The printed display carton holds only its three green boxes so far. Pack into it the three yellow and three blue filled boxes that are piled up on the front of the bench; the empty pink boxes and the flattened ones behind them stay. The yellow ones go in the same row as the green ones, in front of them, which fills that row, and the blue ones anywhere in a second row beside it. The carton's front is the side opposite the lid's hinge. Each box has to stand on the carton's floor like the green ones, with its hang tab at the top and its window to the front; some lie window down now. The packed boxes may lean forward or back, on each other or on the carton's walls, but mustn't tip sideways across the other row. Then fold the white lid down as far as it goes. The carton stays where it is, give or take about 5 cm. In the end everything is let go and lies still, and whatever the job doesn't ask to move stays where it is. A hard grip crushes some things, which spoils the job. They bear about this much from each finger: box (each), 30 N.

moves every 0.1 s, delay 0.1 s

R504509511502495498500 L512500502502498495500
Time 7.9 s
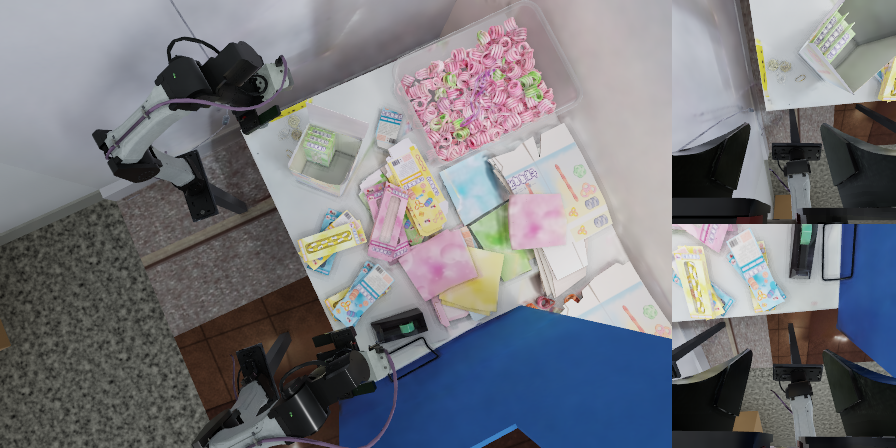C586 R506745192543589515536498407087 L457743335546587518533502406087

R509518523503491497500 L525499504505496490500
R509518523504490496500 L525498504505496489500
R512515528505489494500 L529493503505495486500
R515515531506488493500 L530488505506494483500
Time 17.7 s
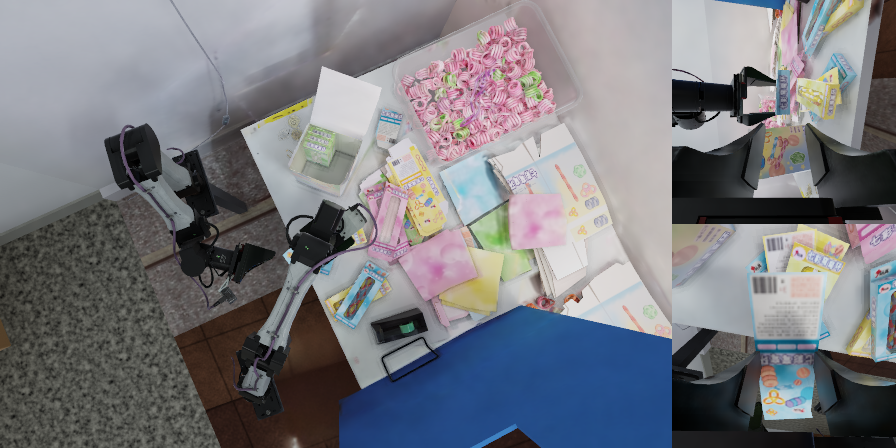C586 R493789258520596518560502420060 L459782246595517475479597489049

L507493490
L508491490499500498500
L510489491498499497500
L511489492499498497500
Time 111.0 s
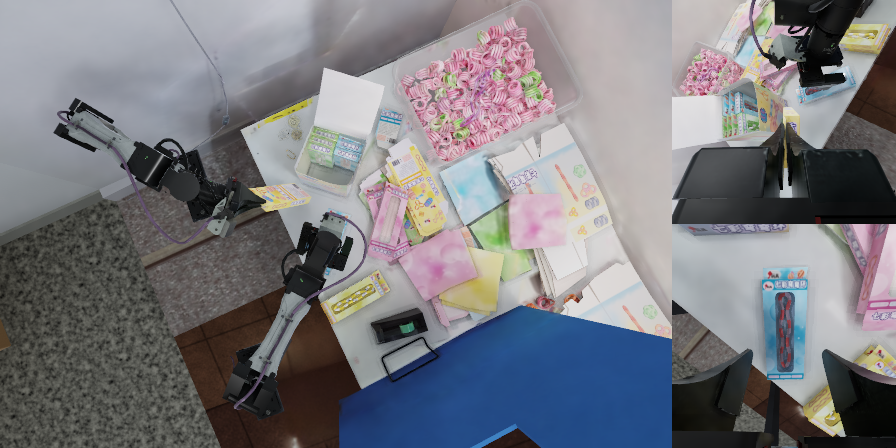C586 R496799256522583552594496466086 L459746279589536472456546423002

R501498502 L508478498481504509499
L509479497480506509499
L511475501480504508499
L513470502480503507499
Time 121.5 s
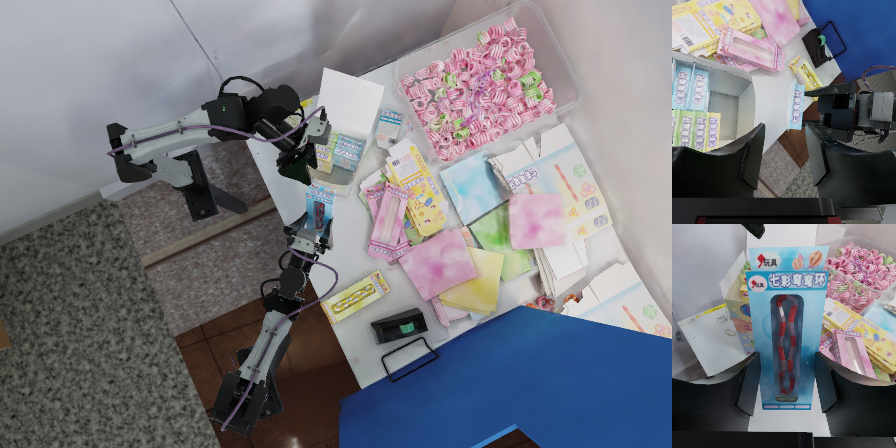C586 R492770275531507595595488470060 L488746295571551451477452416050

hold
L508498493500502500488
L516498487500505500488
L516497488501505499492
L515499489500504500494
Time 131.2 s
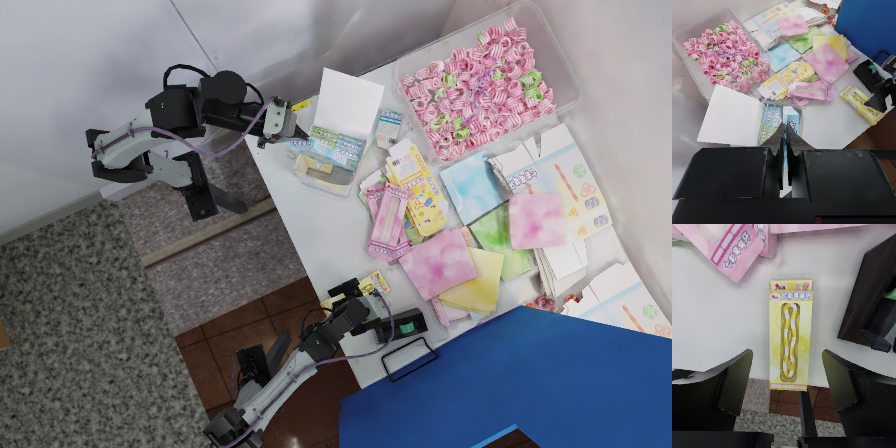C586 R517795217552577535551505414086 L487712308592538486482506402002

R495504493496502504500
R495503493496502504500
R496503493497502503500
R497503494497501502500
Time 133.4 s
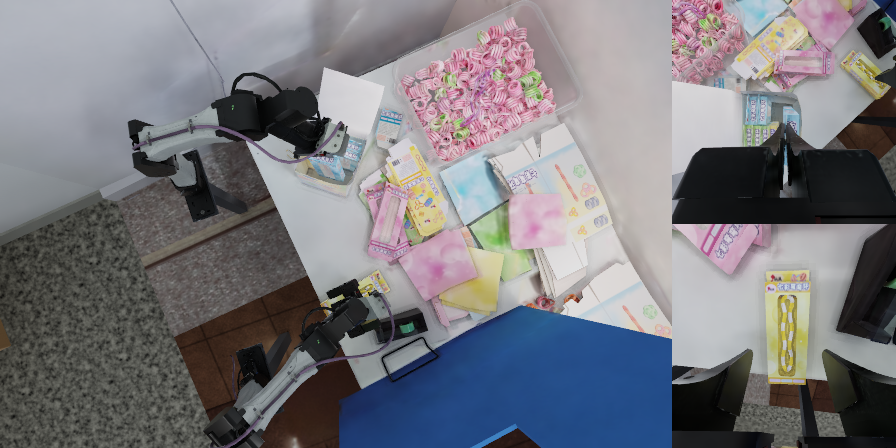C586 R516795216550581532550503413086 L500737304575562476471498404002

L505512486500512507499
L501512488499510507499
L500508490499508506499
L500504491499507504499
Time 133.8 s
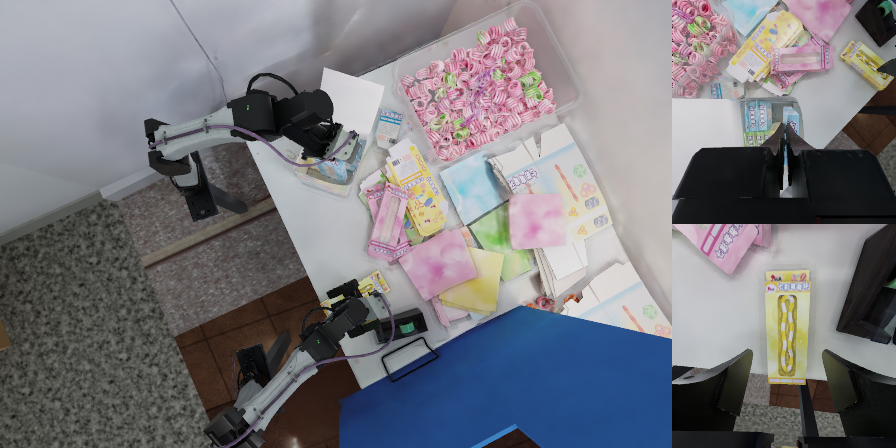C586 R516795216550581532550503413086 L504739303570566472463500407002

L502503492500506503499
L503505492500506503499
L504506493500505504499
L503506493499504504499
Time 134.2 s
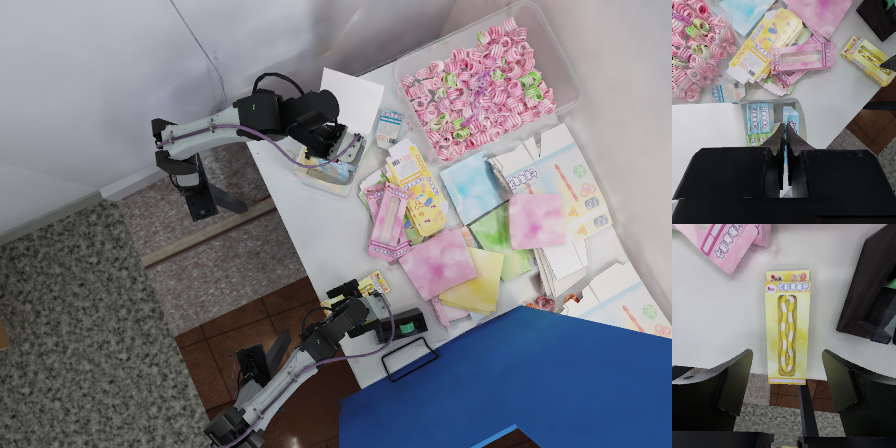C586 R516795216550581532550503413086 L506740303567568471459502409002

L500505493499504503499
L497504493499503503499
L496502493498503503499
L496502493498502503499
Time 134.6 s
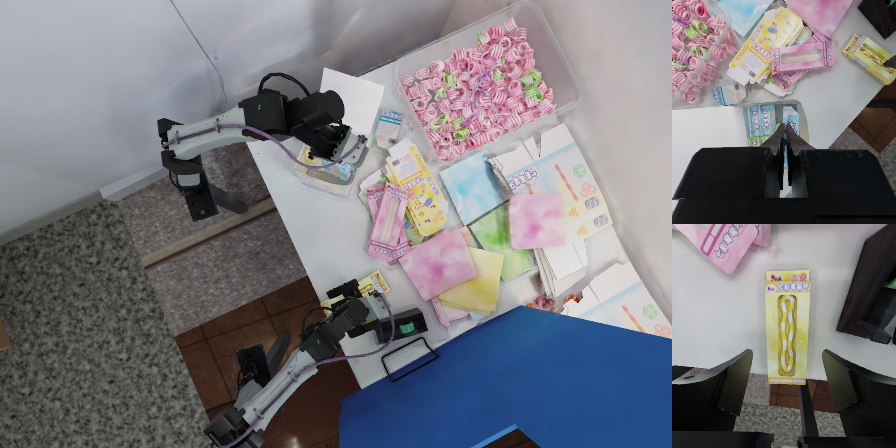C586 R516795216550581532550503413086 L507741303566569471458502409002

L497502493498502502499
L497503493498502502499
L497502494498502502499
L498502495498502502499
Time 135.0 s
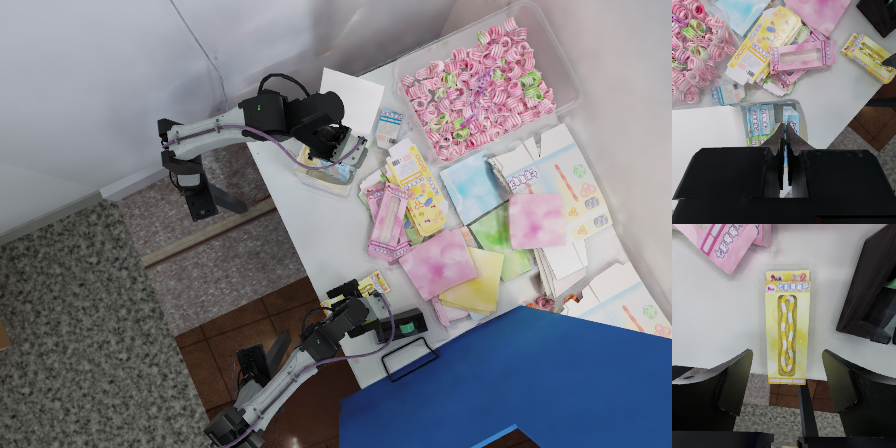C586 R516795216550581532550503413086 L507741302566569470457502410002

L499501497
L500500498
hold
hold
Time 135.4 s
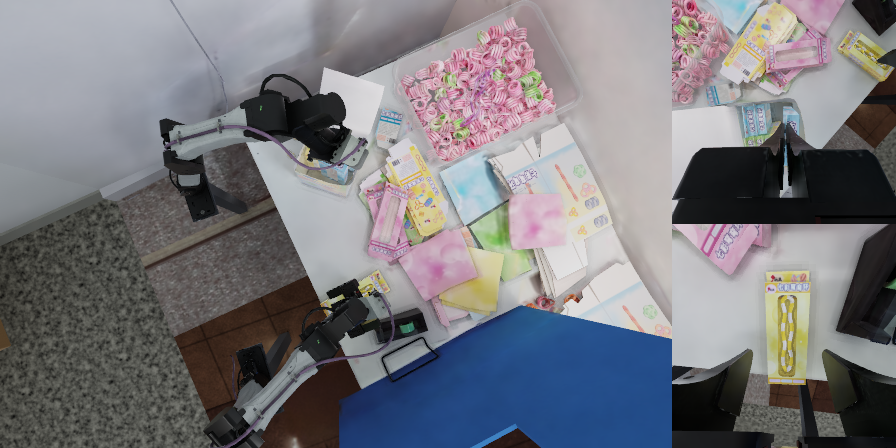C586 R516795216550580532550503413086 L506742301564570468456499410002

hold
hold
hold
hold
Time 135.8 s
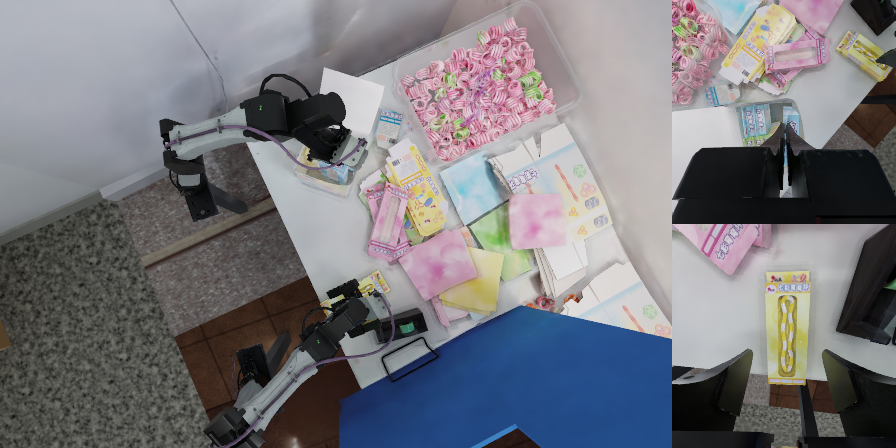C586 R516795216550580532550503413086 L506742301564570468456499410002

hold
L504501497
L508501493500502499499
L509501500500500499499
L510502507500498499499
L511499513501497497499
L513495514501497495499
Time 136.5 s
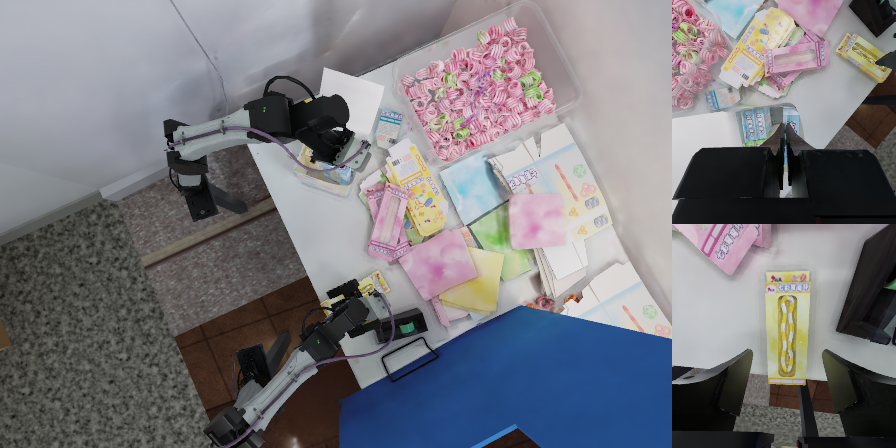C586 R516795216550580532550503413086 L508742300564569467455500411002

L514494514501497495499
L514494517501496494499
L513495517501496495499
L511495517501496495499
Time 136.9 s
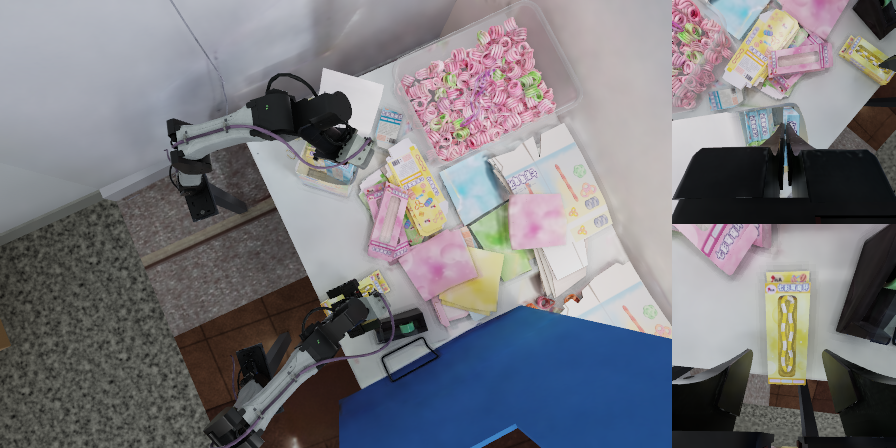C586 R516795216550580532550503413086 L510742302565569468456500410002

L511495516501496495499
L509497515501496497499
L507499515501496498499
L505500514501497499499
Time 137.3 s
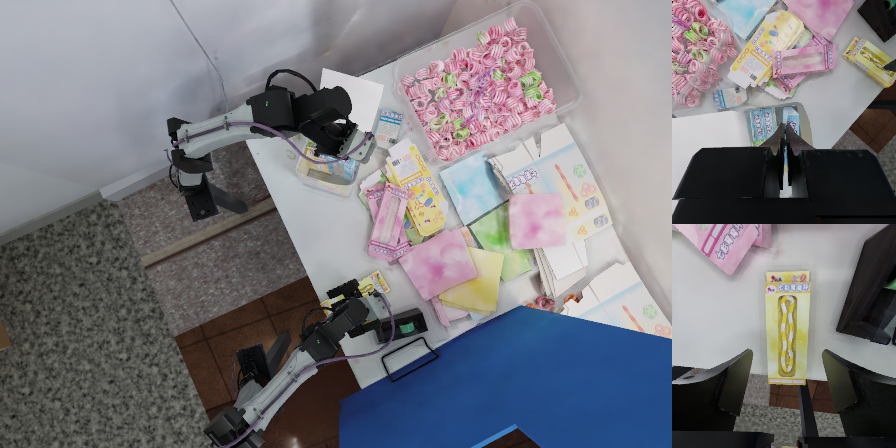C586 R516795216550580532550503413086 L510742304566569469458500409002

L504500512501497499499
L504499510501497499499
L503500509
L503500508
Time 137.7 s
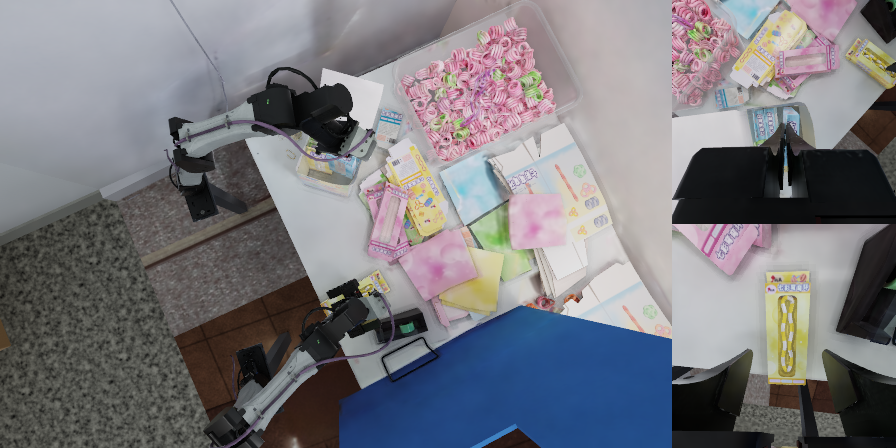C586 R516795216550580532550503413086 L511741305566568470458501409002

L503500508
L503500508
L503500506
L503500504
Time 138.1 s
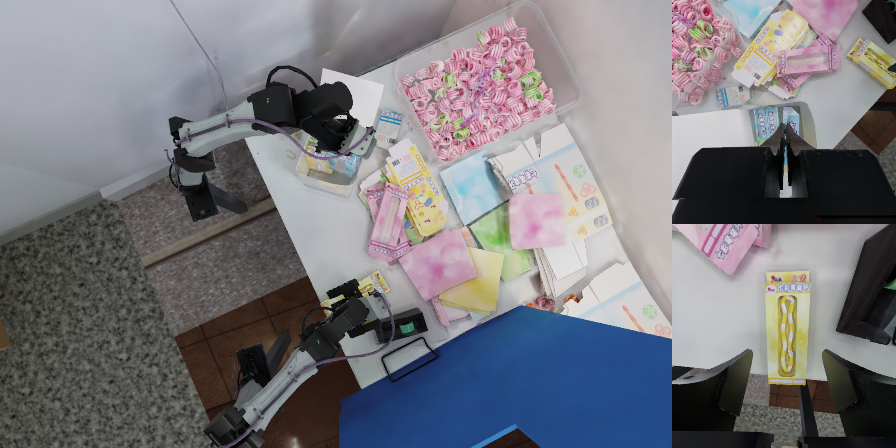C586 R516795216550580532550503413086 L511742306567569471459500409002

L502500503
L502499502
L502500501
hold
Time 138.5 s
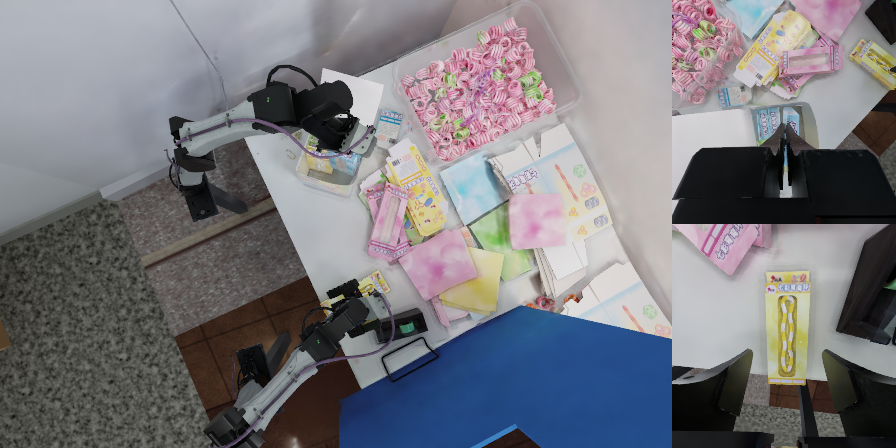C586 R516795216550580532550503413086 L511741307567568472460501408002

hold
hold
hold
R500508501499500502500 L501515504500497500499
R500516502497500503500 L502530507500493501499
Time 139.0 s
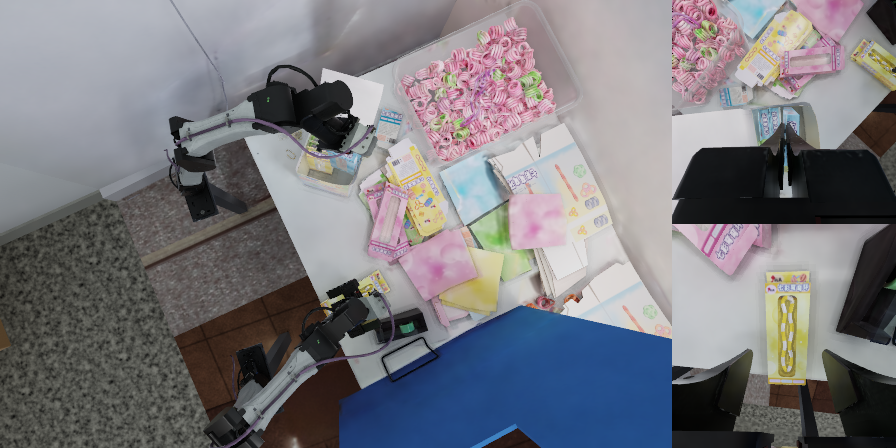C586 R516796216550580532550503413086 L512742308567568472460502408002

R500517503497500504500 L501529508500492501499
R500519503496500505500 L501519508501492497499
R500518504496500504500 L499516507501492496499
R500522504495500505500 L498521507501493497499
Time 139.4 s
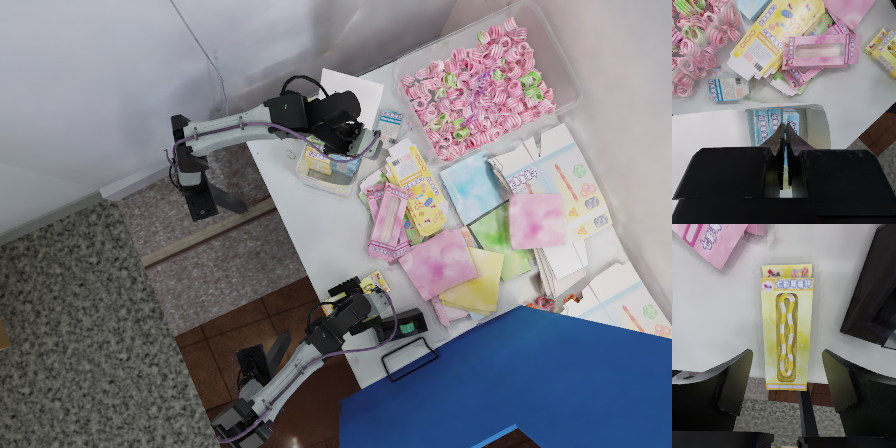C586 R516801216546584529550502413086 L514758309565572475465499406002

R498517502496500504500 L499510505501494497499
R497518502496499504500 L500515506501494498499
R497518502496499504500 L499520506501494498499
R497515503497499504500 L497516504501495498499
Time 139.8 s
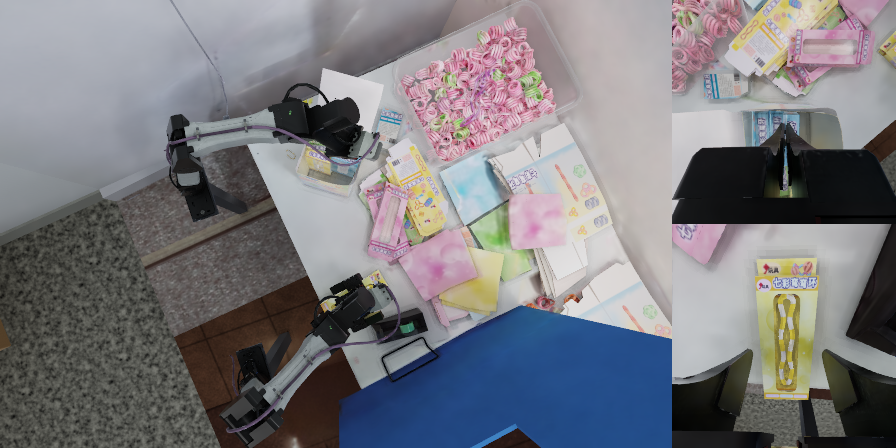C586 R517807216543587525550501413086 L514765310566572478469500405002

R497516501496500504500 L497510503501495497499
R497514500497500504500 L496504503501496497499
R497510500497500503489 L496501502501497497499
R496507499498500502489 L498500502501497498499
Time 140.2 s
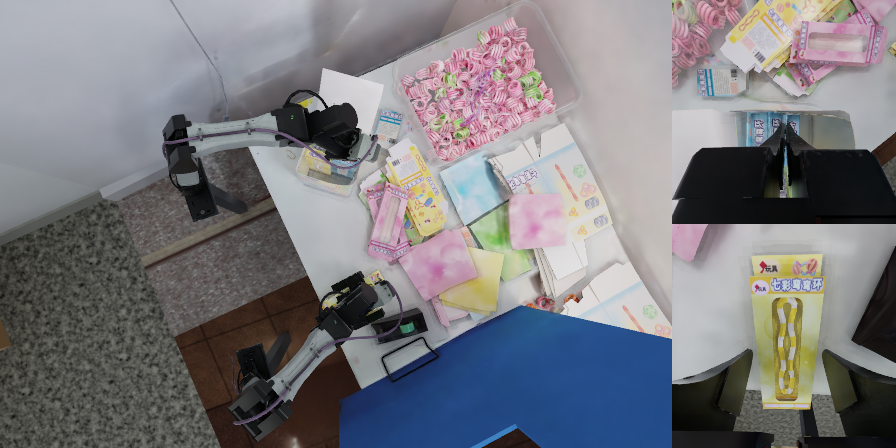C586 R517812217539589522550500413084 L514773311567572480472500404002

R496503499499500501493 L498500502
R496502499 L498500502
R496502499 L497501501
R496502499 L496501501
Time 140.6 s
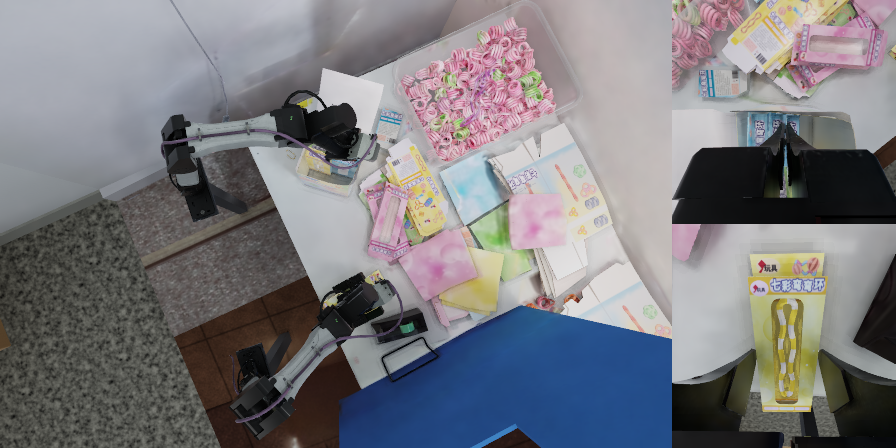C586 R517813217539590522550499413076 L514773311568571481473500404002

R496502499 L496501501501499500514
R496502499 L497501501501499501512
R496502499 L497500500501500501509
R496502498 L498497498
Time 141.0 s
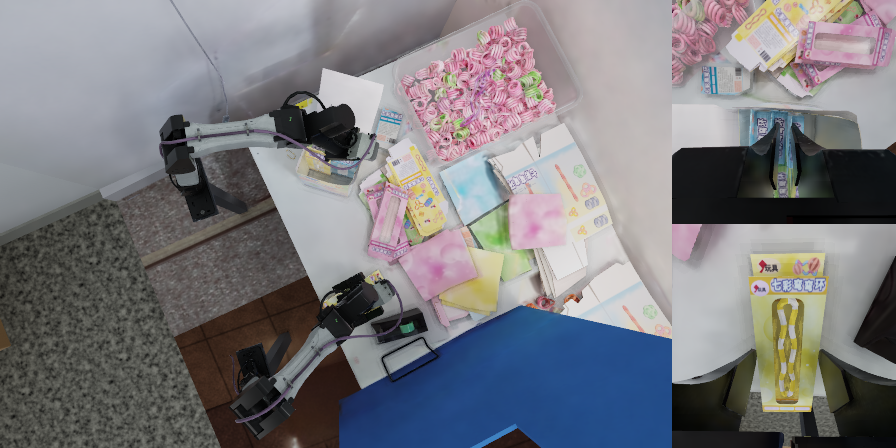C586 R517813217539590522550499413076 L514774312568571483475501403013

R497502498 L498497497
R497502497 L498497496
R498502497499500501494 L495486496498502503500
R498502497499500501494 L493476495498502505500
R498502497499500501493 L489464488491503505536
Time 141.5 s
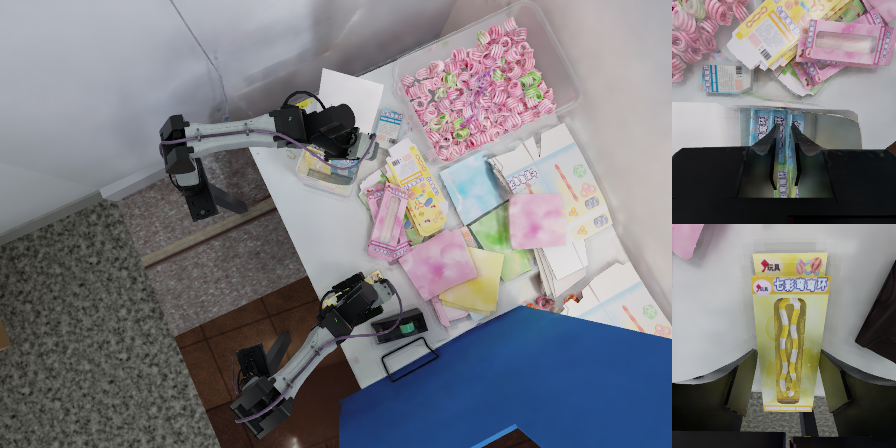C586 R517813217539590522550499413072 L513772312568572484476502403013

R498502497 L487463481484505504536
R498502497 L485482481483505507523
R498502497499500501492 L478490476481504509500
R498502498499500501492 L474491471481503509500
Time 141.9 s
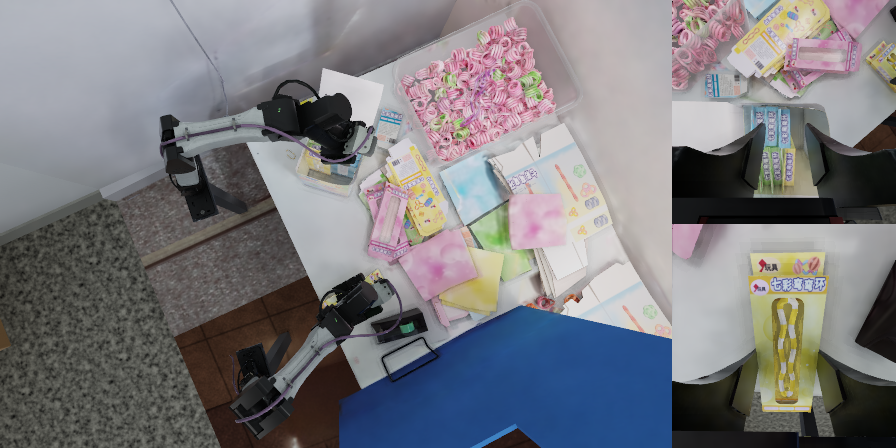C586 R517813217539590522550499413066 L511759309568569476472495404049

R498501498499500501494 L469487465481503508500
R498501498 L473483469484503505500
R498501498499500501489 L469477467483503504500
R499501498499500501489 L466479465482503505500
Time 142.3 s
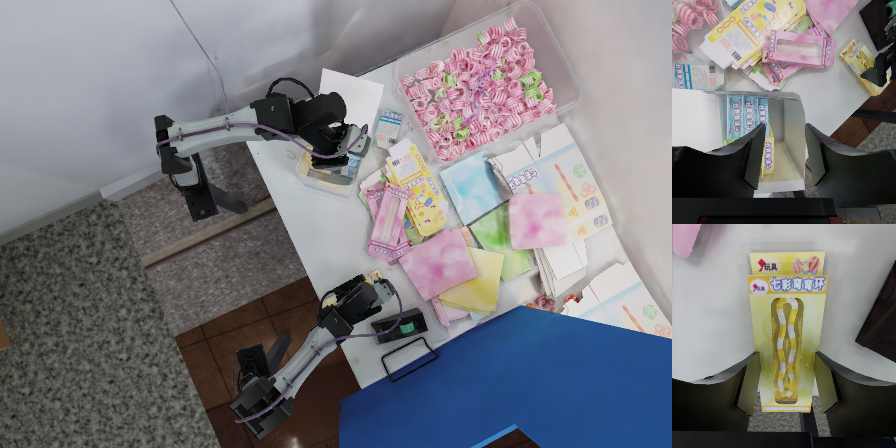C586 R517813217539590522550499413061 L505755303565569467472481406049

R499501499499500501491 L465484463481503506500
R499501499500500501491 L464485460479503507500
R499500499500500500491 L463483458477503508500
L470486465479503507500
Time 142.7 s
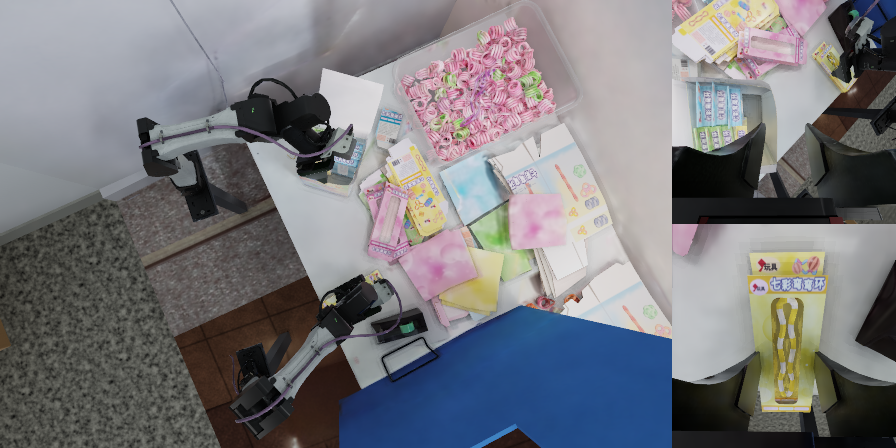C586 R516813217538590521550499413060 L497749296563564457471468410049

R490490496501499499490 L486492474483504505500
R480479492502498498490 L502499481486505503500
R477467497507493493490 L506503486490504503500
R480456506513490488490 L506505490492503503500
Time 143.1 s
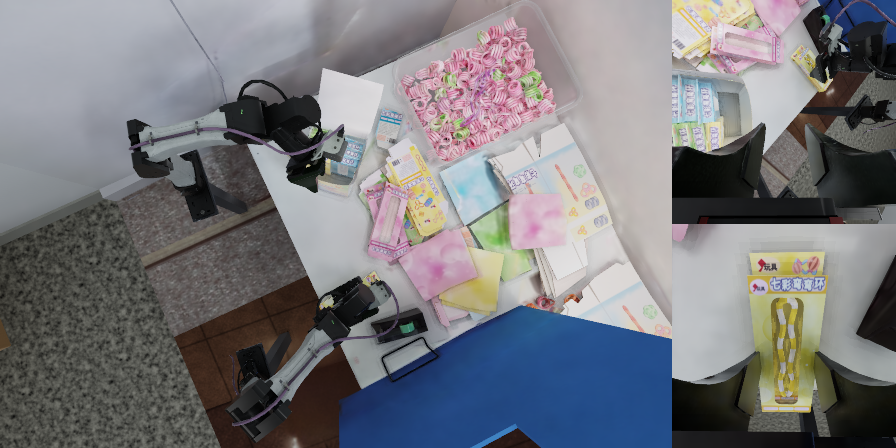C586 R513812215538590521551499414060 L493746290562560449470457415049

R487451521519487484490 L506506492494502503500
R492451532522485481490 L506505492494502503500
R495452544524484480490 L506506493495502502500
R496451551525484479490 L505506493495503502500
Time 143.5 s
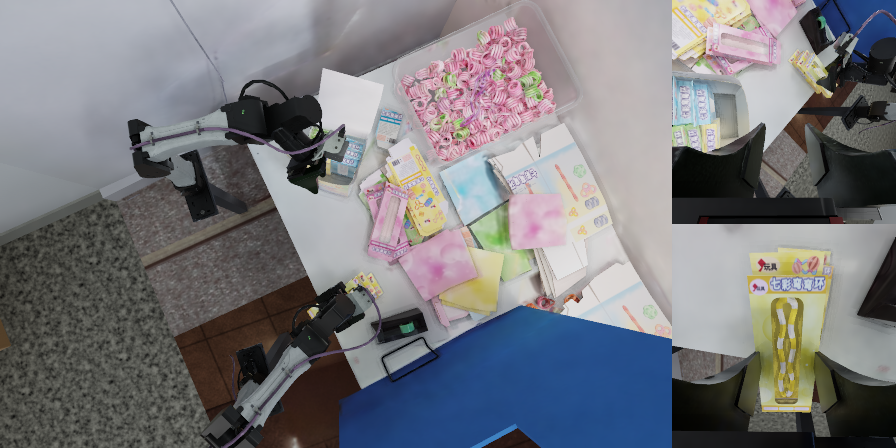C586 R505803215544584533559501419060 L493745289561559447470455416049

R501457545522487482490 L504505494496502502500
R505454546523489480490 L502504495497502502500
R507450548524490478490 L500501497
R506454542521492480490
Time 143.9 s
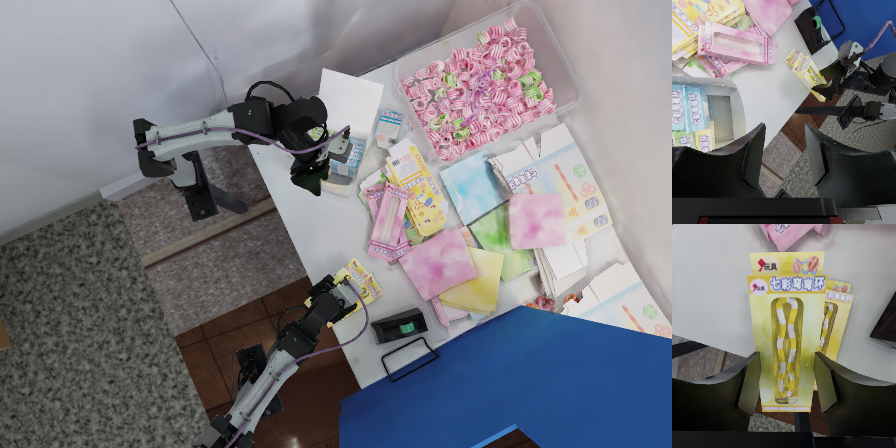C586 R502798225548573548568504427060 L494747288559558444469452418049

R504453547522491480490
R503454550523491480490
R504458543520493482490
R503456545521493482490
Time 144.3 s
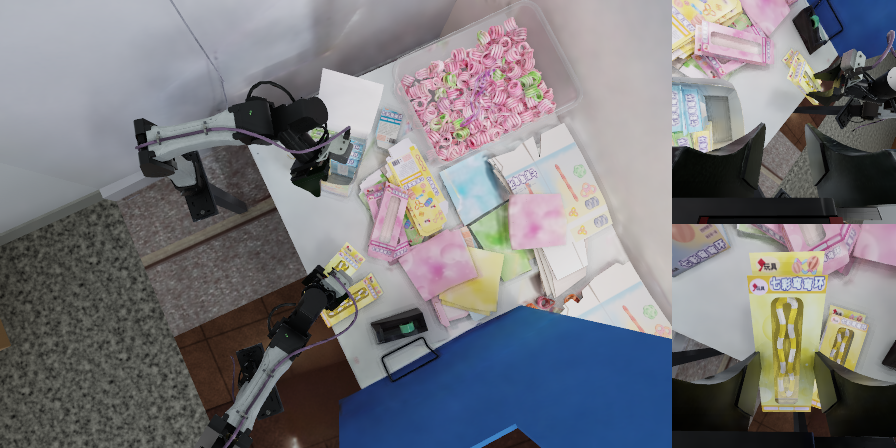C586 R500794233550563560575504434060 L494747288559557443469451419049

R503456547522493481490
R502461543520493483490
R499460545521492483490
R499456547523492482490
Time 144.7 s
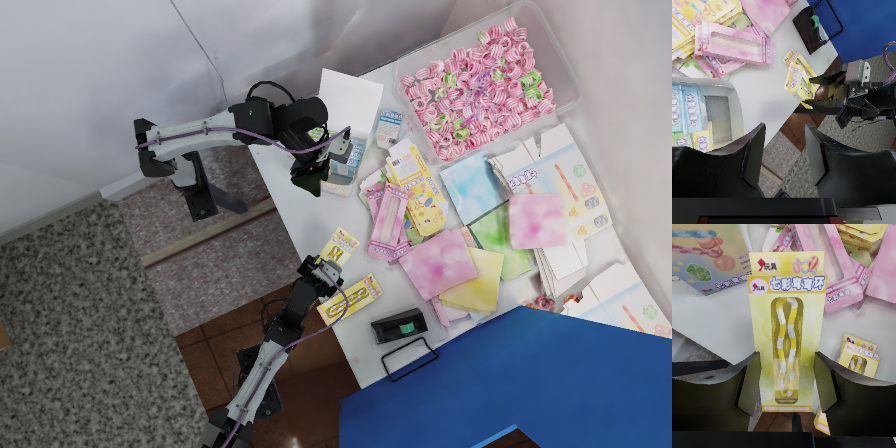C586 R498788245550549571581503441060 L494747288559557443469451419049

R499457543522493483490
R496458541522492484490
R496457536521493485490
R495458534520492485490
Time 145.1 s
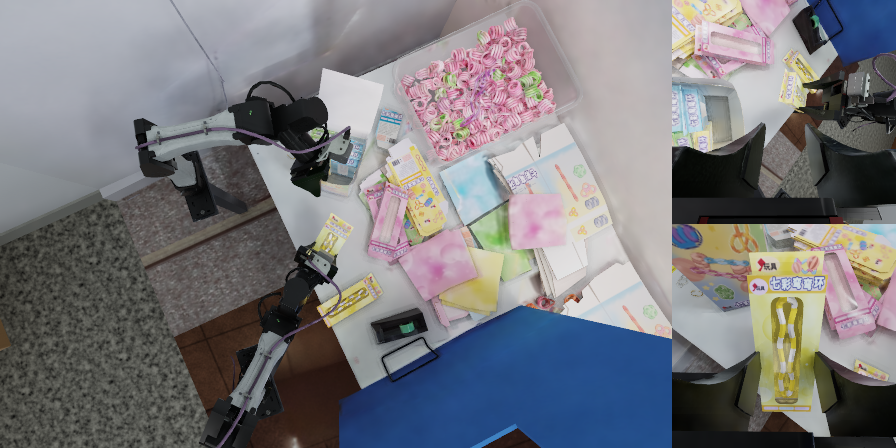C586 R495785254548536580585501448060 L494747288559557443469451419049

R494460531519492487490
R496461527518493488490
R496462524517494490490
R496463523516495491490
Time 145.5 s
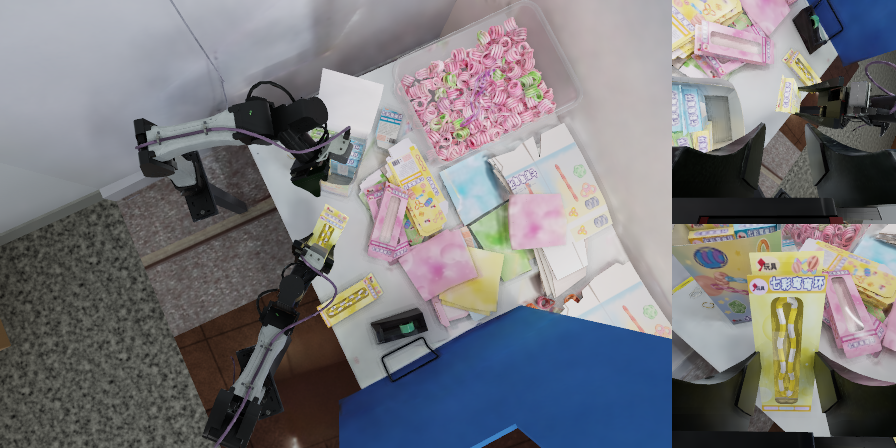C586 R494782260547527584588498452060 L494747287559558443469451419049

R496463522516495491490
R496463522516495491490
R497461521516495491490
R497460521516495492490
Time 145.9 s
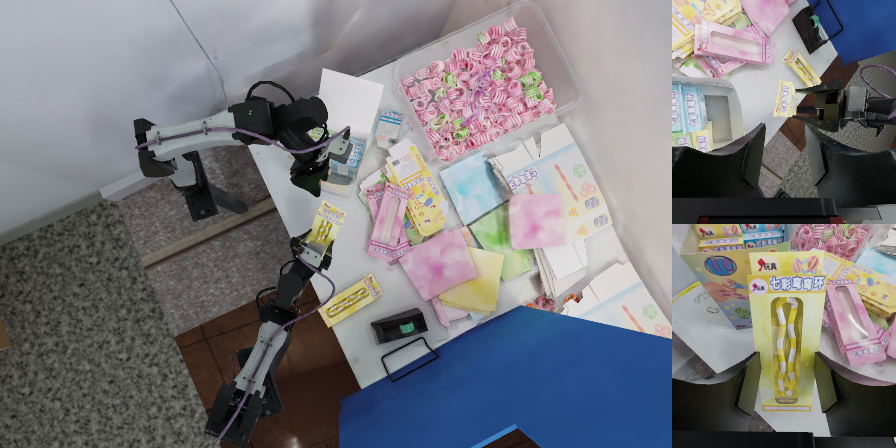C586 R493782263546523586588497454060 L494747287559558443469451419049

R497461519515496492490
R497462517514496493490
R498462516514496493490
R499462515514497494490
